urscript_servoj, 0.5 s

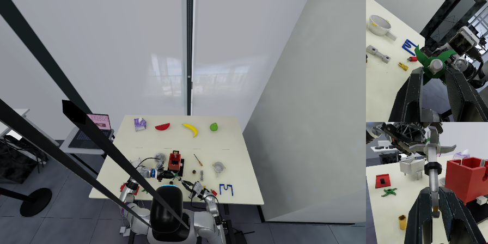R joints 11 -22 1 -36 25 8 49, 208 -45 139, 51 86 6, 86 -51 3, 10. L joints -43 53 -16 -8 -79 58 -50, 239 17 178, -6 -99 -9, -79 -1 62, 22. Camera -76 -66 1005, 67 3 -74, 1 -100 -3
servoj([0.1964, -0.3762, 0.0119, -0.6261, 0.4341, 0.1397, 0.8483]) # right
rq_move(225) # right
servoj([-0.7429, 0.9260, -0.2751, -0.1314, -1.3820, 1.0103, -0.8677]) # left
rq_move(186) # left

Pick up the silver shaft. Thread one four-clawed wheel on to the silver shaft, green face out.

servoj([0.1955, -0.3762, 0.0119, -0.6261, 0.4341, 0.1388, 0.8510]) # right
rq_move(255) # right
servoj([-0.6963, 0.8840, -0.2879, -0.1897, -1.3871, 0.9909, -0.8009]) # left
rq_move(191) # left
